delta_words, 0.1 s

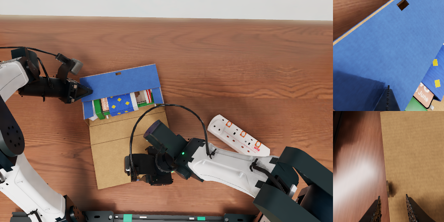R -73 699 95, -62 77 -16, -20 5 98, 27. L -259 672 353, 67 69 27, 69 -45 -57, 0. Camera 750, -1 92 39, 100 1 0

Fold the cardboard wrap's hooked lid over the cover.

R right 1 down 8 near 6 tipnear 2 ccw 1 close 1 L left 1 down 2 near 1
